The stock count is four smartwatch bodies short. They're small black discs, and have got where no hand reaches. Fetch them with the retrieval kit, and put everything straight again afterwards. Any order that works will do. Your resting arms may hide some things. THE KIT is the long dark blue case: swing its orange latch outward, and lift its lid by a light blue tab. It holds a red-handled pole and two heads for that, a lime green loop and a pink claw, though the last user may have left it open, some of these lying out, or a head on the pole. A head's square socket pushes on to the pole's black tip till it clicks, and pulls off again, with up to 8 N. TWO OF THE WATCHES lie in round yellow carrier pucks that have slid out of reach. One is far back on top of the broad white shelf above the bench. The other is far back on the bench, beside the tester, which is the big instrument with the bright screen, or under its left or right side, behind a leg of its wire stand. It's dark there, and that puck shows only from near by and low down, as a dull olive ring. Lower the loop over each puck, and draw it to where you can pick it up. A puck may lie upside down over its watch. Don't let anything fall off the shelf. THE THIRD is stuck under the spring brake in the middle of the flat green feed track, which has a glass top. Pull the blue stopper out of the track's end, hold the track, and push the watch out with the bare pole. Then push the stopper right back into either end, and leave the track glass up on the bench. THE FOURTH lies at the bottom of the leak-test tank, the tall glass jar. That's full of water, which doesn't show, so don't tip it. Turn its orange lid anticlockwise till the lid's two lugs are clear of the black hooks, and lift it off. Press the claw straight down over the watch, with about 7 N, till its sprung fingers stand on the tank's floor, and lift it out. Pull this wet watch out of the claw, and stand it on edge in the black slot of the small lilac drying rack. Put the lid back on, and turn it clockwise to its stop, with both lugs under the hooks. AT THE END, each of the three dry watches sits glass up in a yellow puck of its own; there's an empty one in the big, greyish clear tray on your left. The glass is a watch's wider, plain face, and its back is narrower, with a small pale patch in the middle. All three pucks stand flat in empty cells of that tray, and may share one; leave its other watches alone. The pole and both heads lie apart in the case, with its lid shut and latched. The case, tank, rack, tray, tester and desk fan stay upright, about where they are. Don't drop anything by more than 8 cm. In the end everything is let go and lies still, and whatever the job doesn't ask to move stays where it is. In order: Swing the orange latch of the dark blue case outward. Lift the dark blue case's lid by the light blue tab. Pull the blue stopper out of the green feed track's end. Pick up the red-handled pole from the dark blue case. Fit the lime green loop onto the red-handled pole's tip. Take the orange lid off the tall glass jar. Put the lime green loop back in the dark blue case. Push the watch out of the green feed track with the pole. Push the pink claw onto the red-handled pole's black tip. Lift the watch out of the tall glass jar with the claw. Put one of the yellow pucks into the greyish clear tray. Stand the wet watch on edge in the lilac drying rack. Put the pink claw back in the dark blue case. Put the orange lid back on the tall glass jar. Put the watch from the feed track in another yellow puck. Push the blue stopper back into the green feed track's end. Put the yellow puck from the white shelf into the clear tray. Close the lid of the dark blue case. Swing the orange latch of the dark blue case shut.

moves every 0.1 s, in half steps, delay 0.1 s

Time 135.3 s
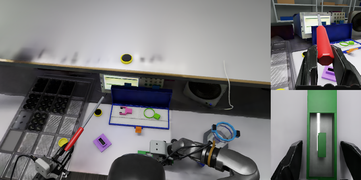C555 R520699307453588502508502600053e573638280 L442666306549492587587498451018e426649230

R496440500
R480452542509506505500
R463466582519512510500
R452476617526518516500
R452474633530524517500
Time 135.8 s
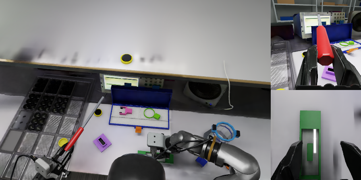C555 R514691316449586509511496599053e570636284 L442666306549492587587498451018e426649230

R446470639530528521500e458544546
R448470639526532524500e452548542
R447472643525540528500
R453476647521546528500
R449494631509552533500
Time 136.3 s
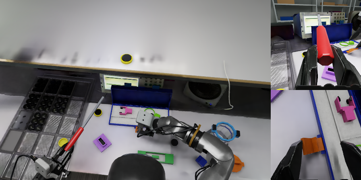C555 R500689343440573534534485593053e559646293 L442666306549492587587499451018e426649230

R455508621499556534500
R477506578496540524500
R498496544501522512500
R512488521504510504500
R499486508
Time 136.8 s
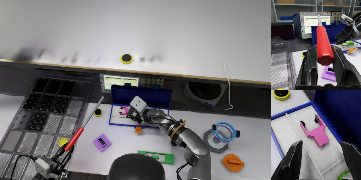C555 R495692357442565548557491581053e548652297 L442666306549492587587499451018e426649230

R499486506
R497488506
R496488504
R498490504
R498492502
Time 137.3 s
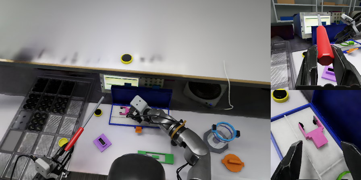C555 R495691357441564549558492581053e548652297 L442666306549492587587499451018e426649230

R498496502
hold
hold
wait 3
R495520507500500500485
R489540515500502500485
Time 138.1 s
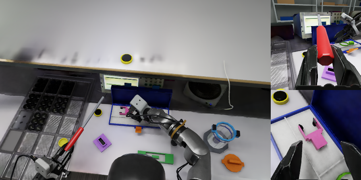C555 R495690358441563550559491581048e546652297 L442666306549492587587499451018e426649230

R492552519500504498491
R500556518
R505540510
R500530498500500496491
R501532490497500494491
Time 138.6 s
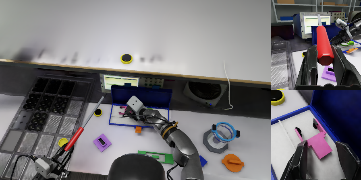C555 R491696361440562551559492580036e539655298 L442666306549492587587499451018e426649230

R494530480497500494495
R494530474495500494500
R493530470493500495500
R493528470491498495500
R496530472490498495500
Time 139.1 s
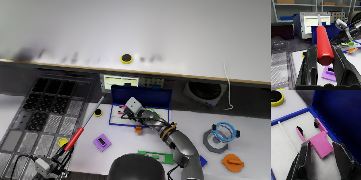C555 R489696360441560554560488579031e539656297 L442666306549492587587499451018e426649230

R496530480490498495500
R495530486490498497500
R493530491490498497500
R493530491491498495500
R499530488491500493500
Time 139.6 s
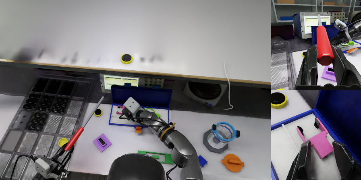C555 R487696361440560553560490579031e538656298 L442666306549492587587499451018e426649230

R505528486491500493500
R507528485491500493470
R505528486493498495470
R511528489493502495483
R513524493495502494500
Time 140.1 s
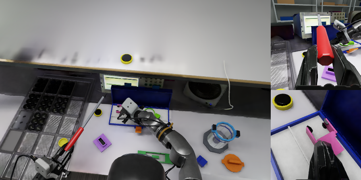C555 R485697359439560551558491581000e536656298 L442666306549492587587499451018e426649230

R515524493493502493500
R513524493493502495500
R514524495495502494500
R513522493495502494500
R513522493495502494500
R513524493493502493500
R514524495493502495500
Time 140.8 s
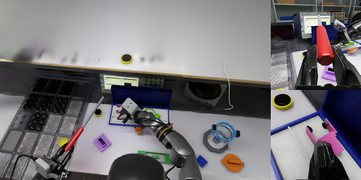C555 R485697359439560551558491581000e536656298 L442666306549492587587499451018e426649230

R516524495493502495500
R513522493495502494500
R513522493495502492500
R513524493495502492500
R513524493493502493500
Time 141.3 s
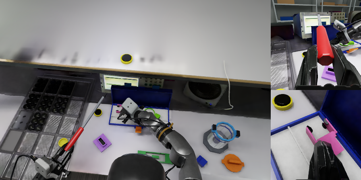C555 R485697359438560551558491581000e537657297 L442666306549492587587499451018e426649230

R514522495495502494500
R515520487495502494500
R518518480495502494500
R522518474493502495500
R512508473
R496490480
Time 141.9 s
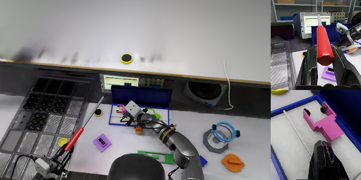C555 R490700357443564551560490579000e541657297 L442666306549492587587499451018e426649230

R493490485
R493478493500500504540
R496464496500504504540
R498468502500502504535
R497474506500500504516
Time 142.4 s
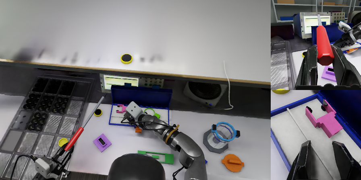C555 R491698355444566551561491579041e544657297 L442666306549492587587499451018e426649230

R499478512502500504505
R503482514
R503482514505500506500
R505480516505500506500
R501480514505498506500
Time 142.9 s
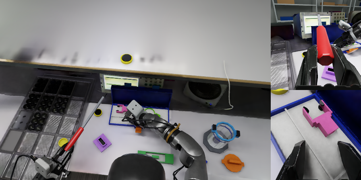C555 R493697356444566551562492578045e544656297 L442666306549492587587499451018e426649230

R499482510
R495480510506500503500
R493480507506498503500
R493482507506498503500
R491482507506498503500
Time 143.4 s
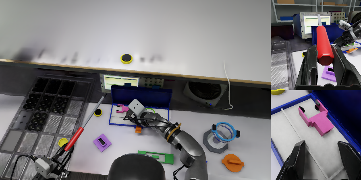C555 R494697357444566550562492578045e545655297 L442666306549492587587499451018e426649230

R492484505
R494490503
R496494500
hold
hold
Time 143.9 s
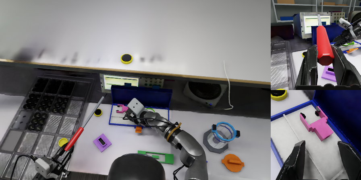C555 R493695357443564551561491579045e544655297 L442666306549492587587499451018e426649230

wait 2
R489504509500498500508
R479506516500496500508
R480508518
R491516515
R497520512
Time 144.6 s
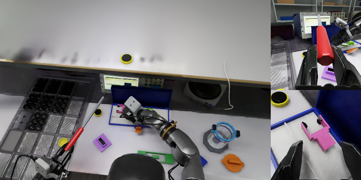C555 R489695360442563551560491579053e539655298 L442666306549492587587499451018e426649230

R495520510
R499514508
R501514506
R504516504
R500518502
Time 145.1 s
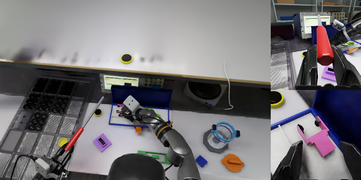C555 R487698362441563551560492579053e533655298 L442666306549492587587499451018e426649230

R500518502
R500518502
R506512501
R504508500
R502508498
